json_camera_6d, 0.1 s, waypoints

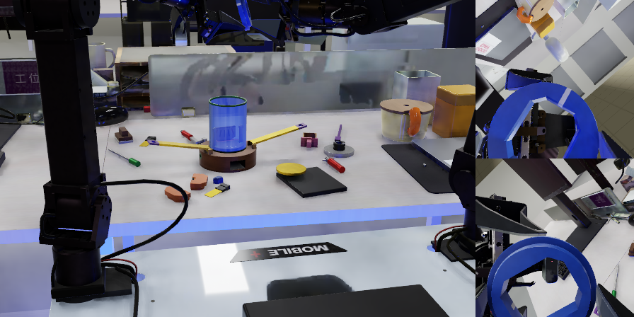R 18 -273 1080, -94 -12 31, 23 43 87, 80. L -3 -274 1076, 85 14 50, -14 -87 48, 87. Camera 437, 1 -94 -35
{"right": {"position": [0.018, -0.273, 1.080], "rotation": [0.237, -0.893, 0.383, 0.231, 0.434, 0.871], "gripper": 0.080}, "left": {"position": [-0.003, -0.274, 1.076], "rotation": [-0.502, 0.480, 0.720, -0.140, -0.866, 0.480], "gripper": 0.087}}

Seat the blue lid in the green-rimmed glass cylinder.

{"right": {"position": [0.018, -0.273, 1.080], "rotation": [0.239, -0.893, 0.382, 0.225, 0.434, 0.872], "gripper": 0.040}, "left": {"position": [0.000, -0.275, 1.079], "rotation": [-0.501, 0.480, 0.720, -0.142, -0.866, 0.480], "gripper": 0.088}}
